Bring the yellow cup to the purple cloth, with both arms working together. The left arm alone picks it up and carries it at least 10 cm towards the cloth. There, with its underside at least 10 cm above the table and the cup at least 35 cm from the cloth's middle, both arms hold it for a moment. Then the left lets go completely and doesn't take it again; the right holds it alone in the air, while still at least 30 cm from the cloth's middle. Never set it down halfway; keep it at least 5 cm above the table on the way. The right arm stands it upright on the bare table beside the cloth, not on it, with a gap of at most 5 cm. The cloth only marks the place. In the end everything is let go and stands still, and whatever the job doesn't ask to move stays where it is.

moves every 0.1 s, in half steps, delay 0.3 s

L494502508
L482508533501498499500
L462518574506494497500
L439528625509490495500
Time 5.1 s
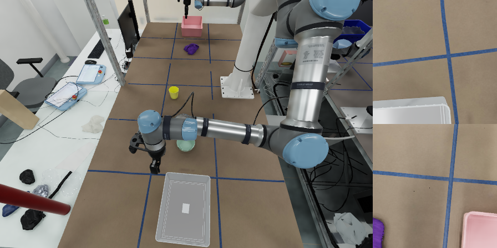C555 R504701730490599495496505600087 L474692325499600494518506598088

L422542680513486491500
L410556735516480488500
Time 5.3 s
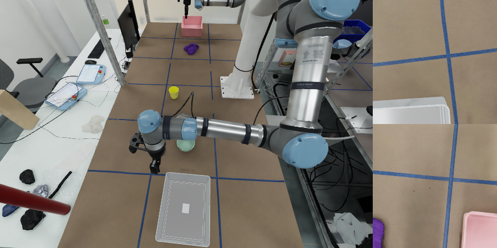C555 R504701730490599495496505600087 L473693327500600494517506598088

L430546697513484491500
L433556738515480486500
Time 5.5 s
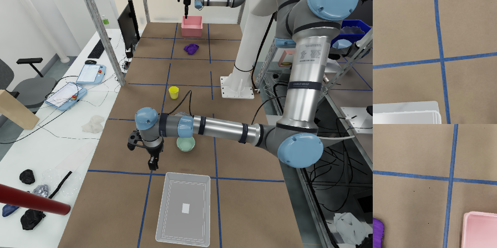C555 R504701730490599495496505600087 L470694332500600496516504599088

L443564778516478482500
L457554732513482485500
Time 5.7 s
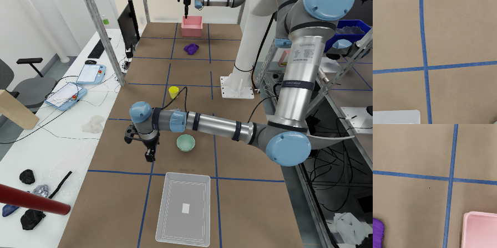C555 R504701730490599495496505600087 L465697344503600499512501599088

L470562781516480479500
L483546713512486483500
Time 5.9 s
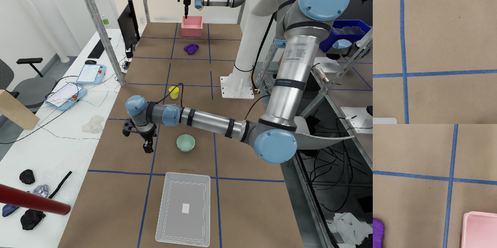C555 R504701730490599495496505600087 L461700357505600502508498600088

L497556766512482478500
L502542704509486483500
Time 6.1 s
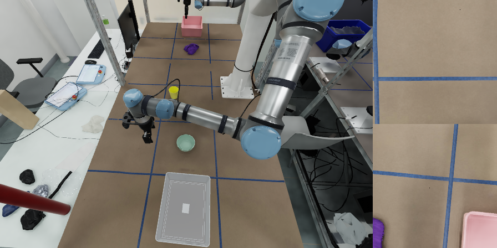C555 R504701730490599495496505600087 L458704373509599505504494600088

L518552762511482476500
L520540703508486482500
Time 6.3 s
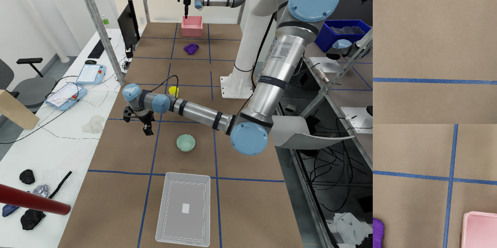C555 R504701730490599495496505600087 L456707387512599509500491600088

L541546760509482475500
L536534702506486480500
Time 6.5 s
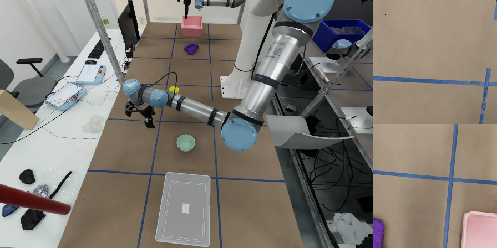C555 R504701730490599495496505600087 L456710401516598511496489599088

L560538751508482473500
L583540784505480468500
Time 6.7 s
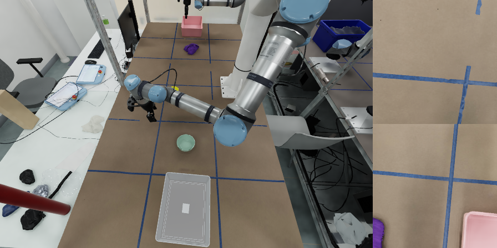C555 R504701730490599495496505600087 L457713415520597513492488599088

L572532734505484473500
L591528752504484469500
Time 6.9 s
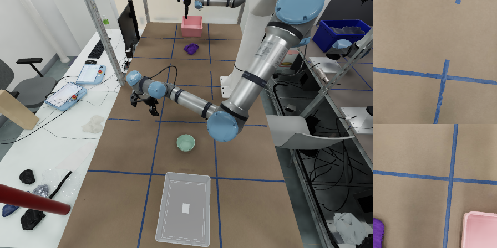C555 R504701730490599495496505600087 L460715429524596516489487598088

L602524747504484469500
L584516692502488476500
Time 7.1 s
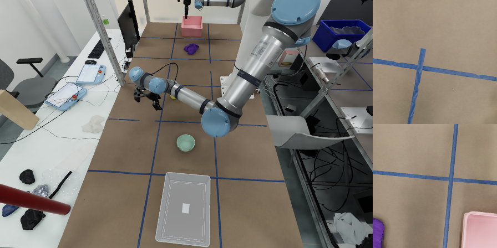C555 R504701730490599495496505600087 L463718444529594518484486598088

L589512685501488475500
L583508661499490479500
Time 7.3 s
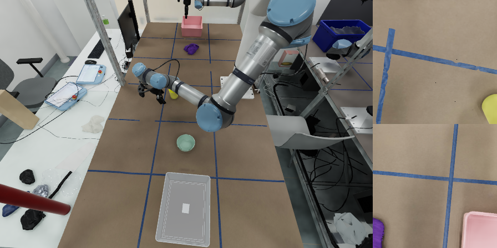C555 R504701730490599495496505600087 L468720458534592520480486597088

L569506630499492482500
L549502591499494487500
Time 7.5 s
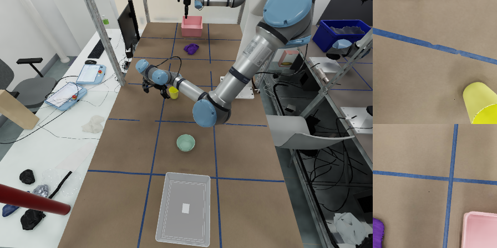C555 R504701730490599495496505600087 L474721471538590522476487596088

L531502556500496492500
L516500532
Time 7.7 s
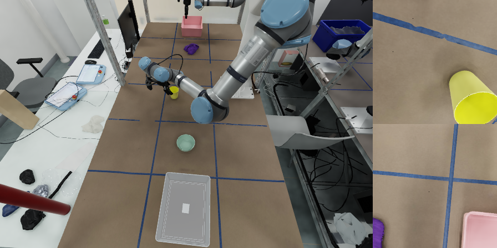C555 R504701730490599495496505600087 L479721481542588522473488596088

L508500517
L504500510
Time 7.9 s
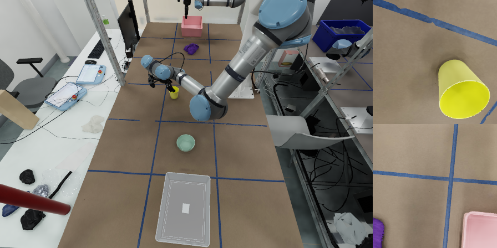C555 R504701730490599495496505600087 L482722487544587523472489595088

L504498507
L503498506
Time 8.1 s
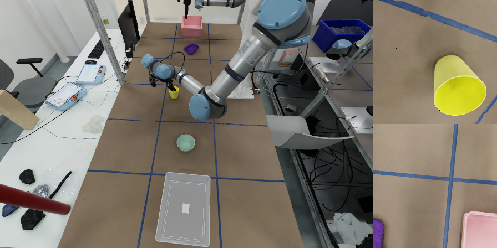C555 R504701730490599495496505600087 L483722489545586523471490595088

hold
hold
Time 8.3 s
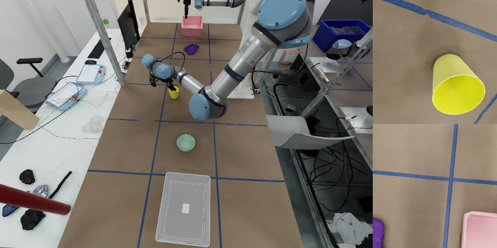C555 R504701731490599495496505600087 L484722490545586523471490595088

hold
hold
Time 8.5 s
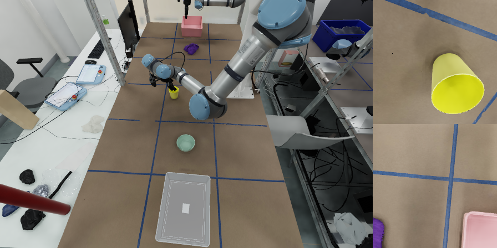C555 R504701731490599495496505600087 L484722490545586523471490595088

hold
R500500500500500500460 L500512497500500500460
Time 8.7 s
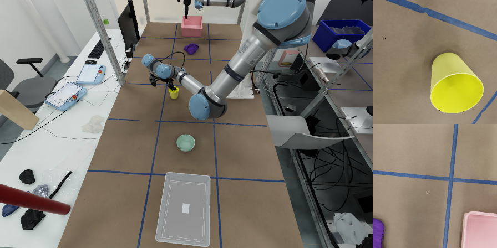C555 R504701731490599495496505600087 L484722490545586523471490595088

R500500500500500500460 L500524497500500500460
R500500500500500500460 L500536494500500500460
L499546493
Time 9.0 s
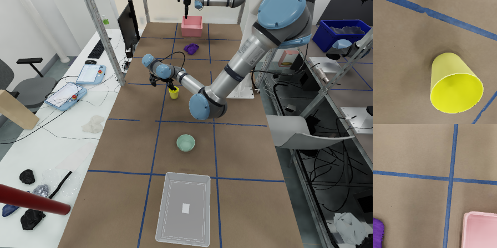C555 R504701731490599495496505600087 L484722490545586523471490595088

R500500500500500500462 L500552492499500501460
R500500500500500500476 L499554490499500501471
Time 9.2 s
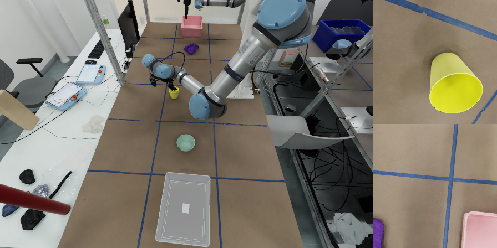C555 R504701731490599495496505600073 L484723491545586524471489595079

R500500500500500500488 L500550492499500501485
R500500500500500500488 L500550492499500501488
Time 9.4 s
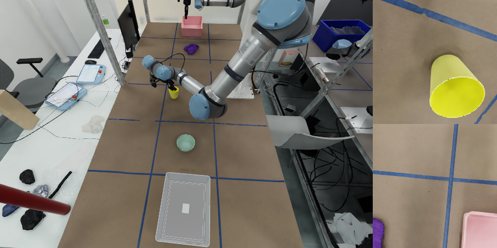C555 R504701731490599495496505600053 L484725491545586524471489595057

L500550492499500499491
L500552492
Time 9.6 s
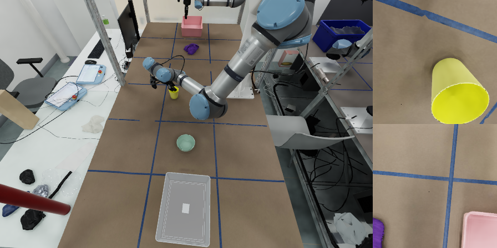C555 R504701731490599495496505600042 L484728491545586524471489595045

L500554492
L500554494
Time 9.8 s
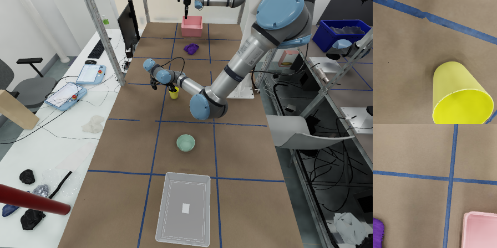C555 R504701731490599495496505600035 L484730490545586523471489595036

L500544497
L500538497
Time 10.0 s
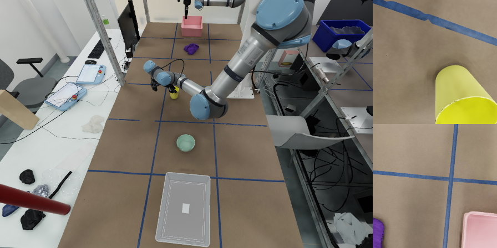C555 R504701731490599495496505600035 L484733490545586523471489595035

L500534497
L499526499
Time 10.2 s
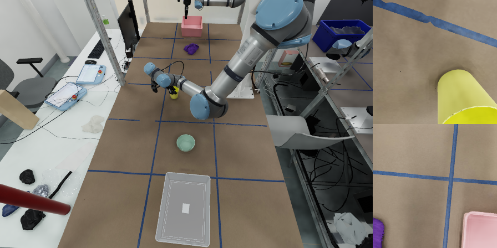C555 R504701731490599495496505600035 L484737490546586523471490595035

L499520499
L499514499499500501465
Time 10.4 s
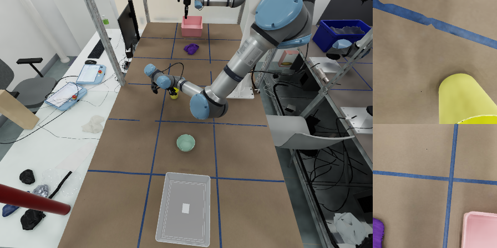C555 R504701731490599495496505600035 L484739489546586523471490595035

L499510499499500501465
L499506499500500500465
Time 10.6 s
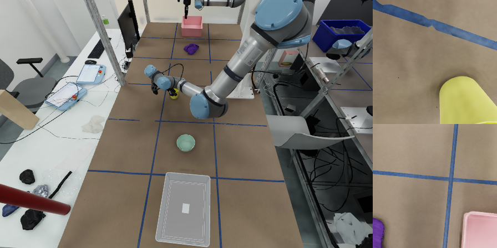C555 R504701731490599495496505600035 L484740489546586523471490595035

L500504497
L500504497500500500474
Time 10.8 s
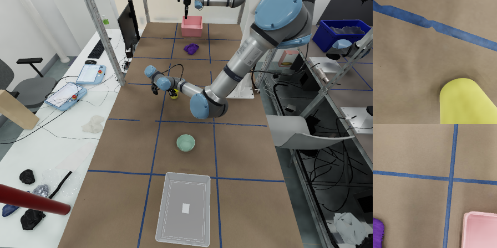C555 R504701731490599495496505600035 L484741490546586523471490595035

L500502497500500500488
L500500500500500500493
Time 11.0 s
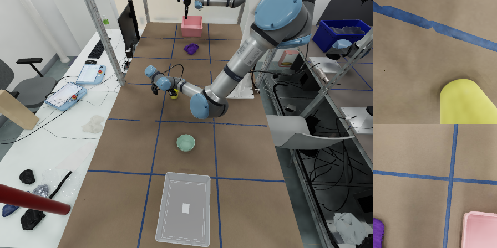C555 R504701731490599495496505600035 L484741489545586523471490595019

L501500499500500500493
L501500499500500500493
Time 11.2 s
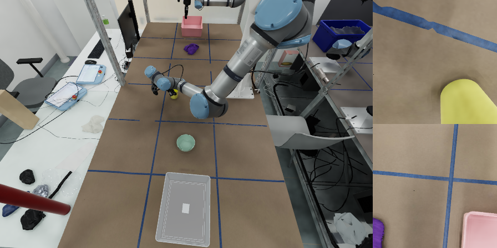C555 R504701731490599495496505600035 L484742489545586523471490595007

hold
hold
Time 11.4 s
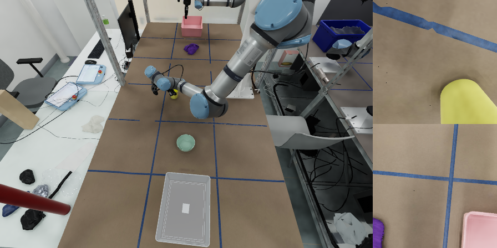C555 R504701731490599495496505600035 L484742489545586523471490595007

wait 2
L500488500
L500476500
L500464500
L497456500
L494454500
L494454500
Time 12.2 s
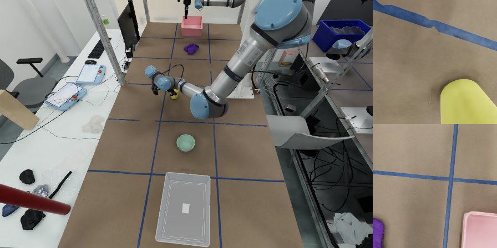C555 R504701731490599495496505600035 L485741489546586523471490595007

L494458500
L494462500
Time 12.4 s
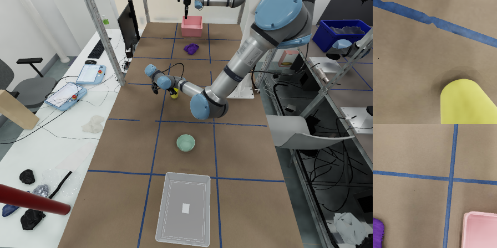C555 R504701731490599495496505600035 L485739489546586523471490595007

L494464500
L494466500
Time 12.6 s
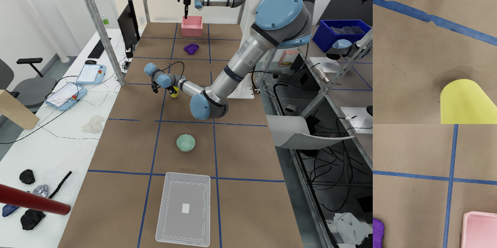C555 R504701731490599495496505600035 L485736489546586523471490595007

L494470500
L494472500
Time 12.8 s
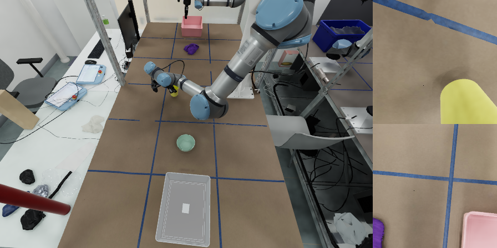C555 R504701731490599495496505600035 L485734489546586523471490595007

L494474500
L496476498
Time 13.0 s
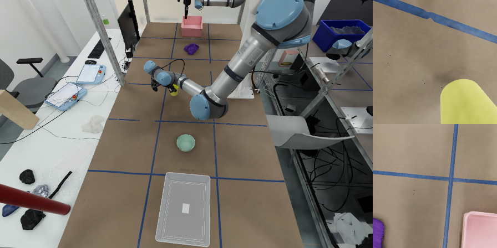C555 R504701731490599495496505600035 L485732489546586523471490595007

L496478498
L496480498
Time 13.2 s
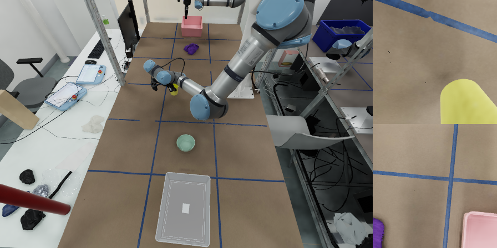C555 R504701731490599495496505600035 L485731489546586523471490595007

L494482500
L494482500
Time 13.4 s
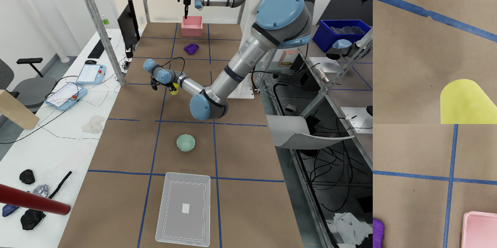C555 R504701731490599495496505600035 L485729489546586523471490595007

L494484500
L494484500
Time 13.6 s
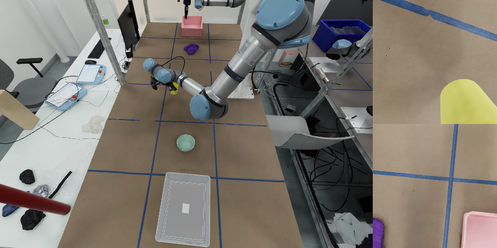C555 R504701731490599495496505600035 L485728489546586523471490595007

L496486501
L496486501
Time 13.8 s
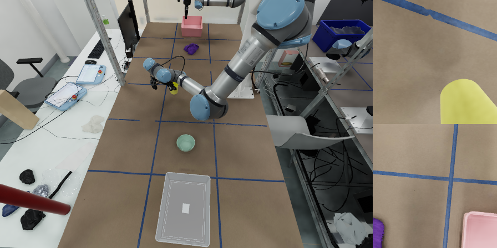C555 R504701731490599495496505600035 L485728489546586523471490595007

L496486501
L494488500
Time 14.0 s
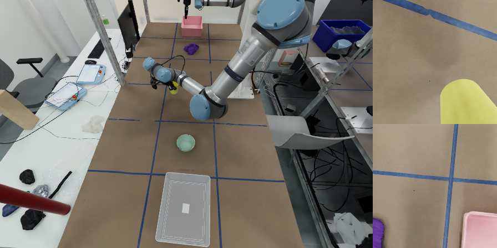C555 R504701731490599495496505600035 L485727489546586523471490595007

L494488500
L494488500
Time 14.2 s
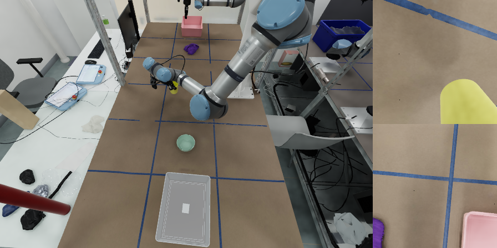C555 R504701731490599495496505600035 L485726489546586523471490595007

L494486500
L496486501
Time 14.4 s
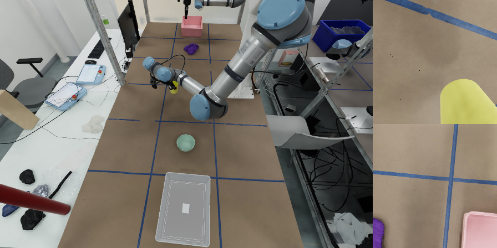C555 R504701731490599495496505600035 L485726489546586523471490595007

L496486501
L496488501
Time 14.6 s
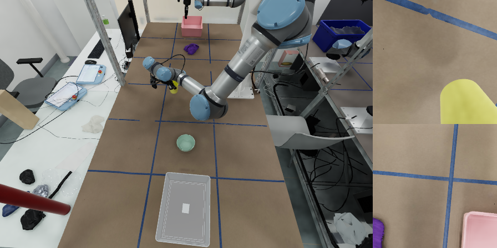C555 R504701731490599495496505600035 L485726489546586523471490595007

L494490500
L494492500
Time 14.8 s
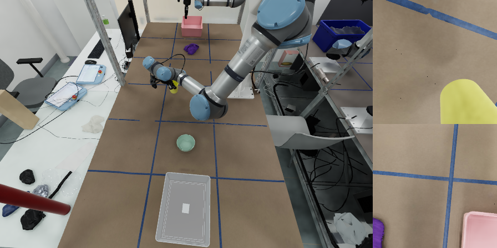C555 R504701731490599495496505600035 L485725489546586523471490595007

L494494500
L496496501
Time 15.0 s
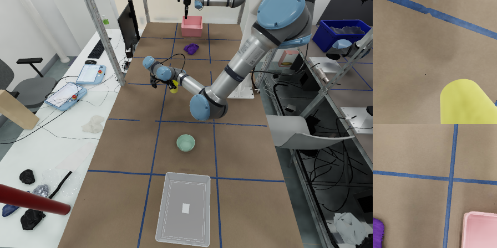C555 R504701731490599495496505600035 L485724489546586523471490595007

L496496501
hold
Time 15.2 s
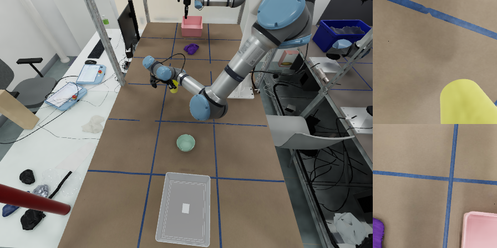C555 R504701731490599495496505600035 L485724489546586523471490595007

hold
hold
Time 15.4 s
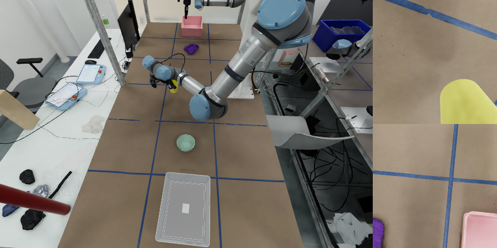C555 R504701731490599495496505600035 L484724489546586523471490595007

hold
hold
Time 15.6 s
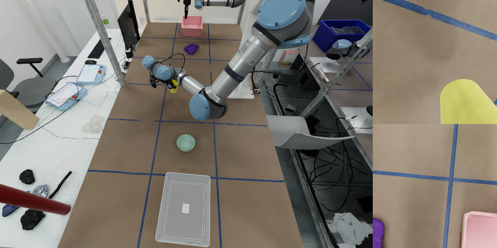C555 R504701731490599495496505600035 L484724489545586523471490595007

hold
hold
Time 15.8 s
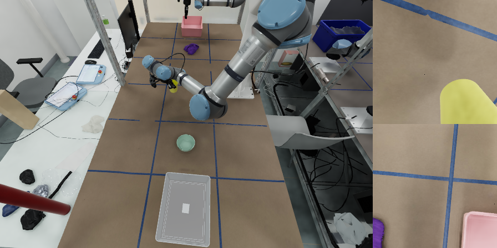C555 R504701731490599495496505600035 L484723489545586523471489595007

L503488530
L509450606
L525396702
L525404690
L542364743
L537392685
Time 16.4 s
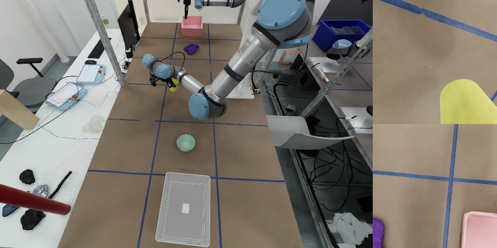C555 R504701731490599495496505600035 L484721494545586523471489595007

L550372703
L550382676
